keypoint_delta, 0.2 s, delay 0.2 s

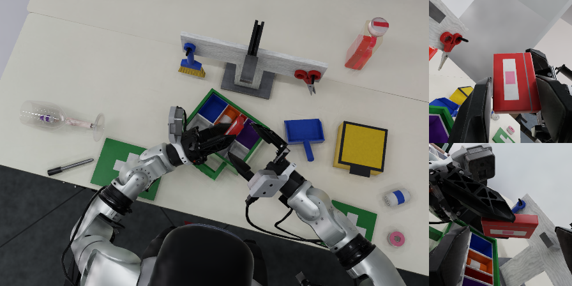R 56 757 202, -73 1 68, 51 -65 56, 72. L 30 771 224, 90 -34 27, -4 -68 -74, 36. Camera 940, 0 97 26, 100 0 0

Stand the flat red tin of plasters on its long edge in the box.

R489503513503500501497505497 L500500500501525526499476474
